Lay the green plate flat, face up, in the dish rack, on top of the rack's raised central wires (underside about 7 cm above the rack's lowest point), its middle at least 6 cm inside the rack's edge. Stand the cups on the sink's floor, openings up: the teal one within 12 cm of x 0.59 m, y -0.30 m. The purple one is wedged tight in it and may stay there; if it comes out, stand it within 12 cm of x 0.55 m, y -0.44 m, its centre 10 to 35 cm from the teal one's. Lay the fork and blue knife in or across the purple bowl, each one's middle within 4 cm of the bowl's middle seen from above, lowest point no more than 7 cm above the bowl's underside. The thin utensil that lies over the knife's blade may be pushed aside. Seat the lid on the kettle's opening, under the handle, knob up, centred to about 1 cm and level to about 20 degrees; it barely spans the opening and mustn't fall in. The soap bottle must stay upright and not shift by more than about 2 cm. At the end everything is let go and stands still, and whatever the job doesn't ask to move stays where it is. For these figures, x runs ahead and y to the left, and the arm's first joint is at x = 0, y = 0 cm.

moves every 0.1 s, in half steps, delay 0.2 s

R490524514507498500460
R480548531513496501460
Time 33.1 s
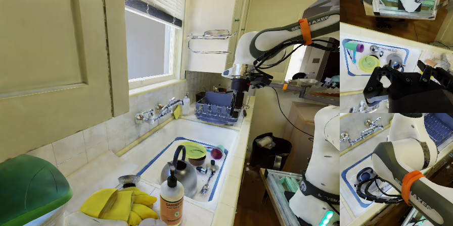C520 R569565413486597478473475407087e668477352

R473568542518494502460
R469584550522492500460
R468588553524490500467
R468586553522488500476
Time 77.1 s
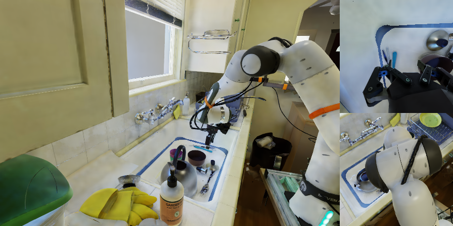C520 R571647490500600507449506414088e588501405

R506510520497508492500
R504508514497506492500
R502508511498504494500
R502506506498504494500
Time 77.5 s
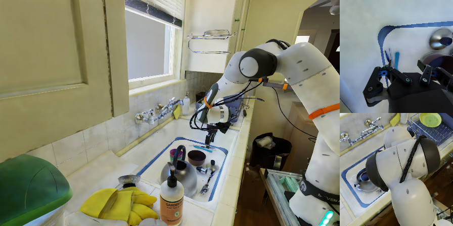C520 R572647493501600506447506416088e587502405

R502504506498504494500
R502504506498504494500
R502504506498504494500
R501504504
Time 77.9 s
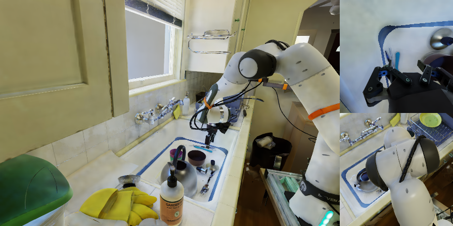C520 R572648493502600506446506416088e587503406

hold
hold
hold
hold
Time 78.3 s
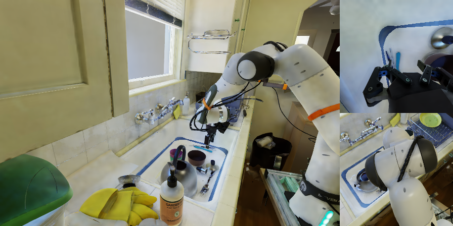C520 R572648494505600505445507417088e586504406

hold
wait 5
R508514509501500502460
R515528519501502502460
R515530519501502502460
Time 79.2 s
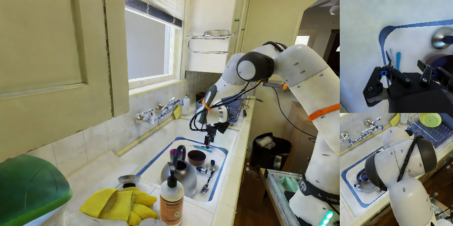C520 R573648494505600505445507417086e585505406

R514540524501502502460
R509544525499502503460
R504546524501500504469
R499540520501500504478
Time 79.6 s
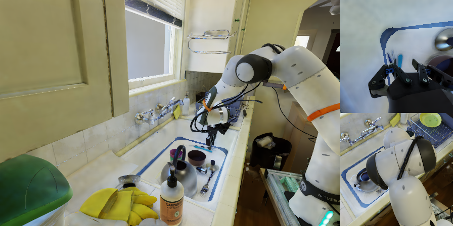C520 R576652495506600505444508417049e585507408

R495536518502500506487
R493532514502500506500
R492530513503500508500
R492528513503500508500
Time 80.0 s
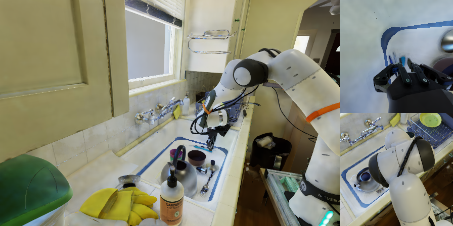C520 R577656496507600504444507417027e585511410

R492528513504500507500
R492528513504498507500
R493524512504498507500
R493520512503500508500
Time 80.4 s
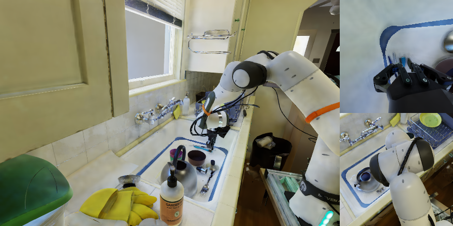C520 R577658497507600504444507418027e585512411

R493516512503500508500
R493512512503500508500
R493510512503498508500
R492510510503498508500
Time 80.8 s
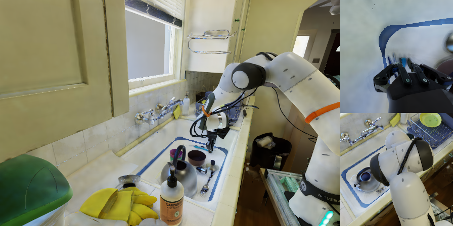C520 R577660497507600504444507418027e585513412

R496508508503498505500
R497508507
R498508501
R499508498
